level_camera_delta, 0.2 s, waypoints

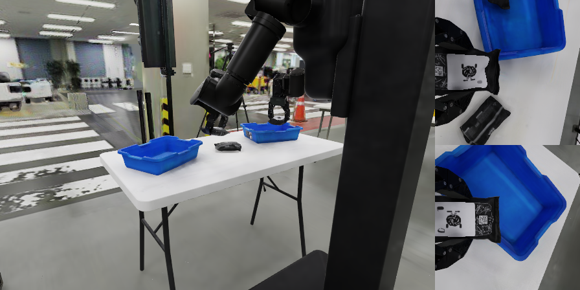R 344 273 1456, 14 93 33, 89 3 -46, 66. L -16 277 1198, -28 93 26, 67 -1 74, 66. Camera 403, 0 27 96, 100 0 0

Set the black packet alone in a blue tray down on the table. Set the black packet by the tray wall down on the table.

R530510438500523497458 L570510496500503501458
